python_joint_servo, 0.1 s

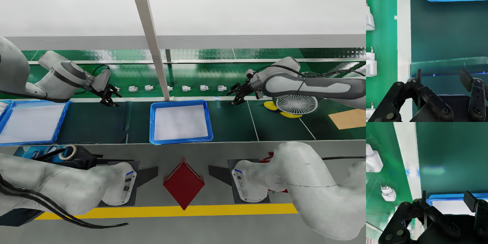R joints 95 -52 -105 -139 -33 144 -77, 475 -321 101, 0 52 -85, -100 0 0, 72. L joints -12 13 27 -134 -36 130 -48, 466 443 106, -6 -39 -92, -100 3 5, 72. Camera 70 9 723, 36 -1 -93, -2 -100 0
right.servo_j([1.656, -0.907, -1.838, -2.429, -0.570, 2.506, -1.346])
right.gripper.move(0.072)
left.servo_j([-0.206, 0.220, 0.471, -2.332, -0.628, 2.270, -0.834])
left.gripper.move(0.072)

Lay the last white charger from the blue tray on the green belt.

finish()
